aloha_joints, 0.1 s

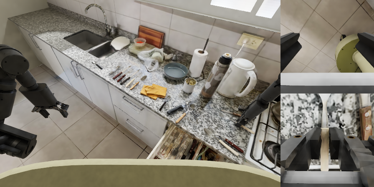R joints -19 35 10 -69 82 81 -36, 497 -550 17, 0 0 -100, 77 -64 0, 12. L joints -126 -80 112 -110 -34 138 -40, 466 411 124, -2 -1 -100, 2 -100 1, 78. Torso joints 155. Base. Camera 117 -1 688, 66 1 -75, 1 -100 0
[-2.203, -1.390, 1.954, -1.928, -0.590, 2.416, -0.700, 1.00, -0.339, 0.608, 0.181, -1.210, 1.424, 1.409, -0.634, 0.15, 0.155, 0.000, 0.000, 0.000]

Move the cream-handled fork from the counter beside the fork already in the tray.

[-2.203, -1.390, 1.954, -1.928, -0.590, 2.416, -0.700, 1.00, -0.322, 0.606, 0.179, -1.221, 1.424, 1.429, -0.634, 0.00, 0.155, 0.000, 0.000, 0.000]
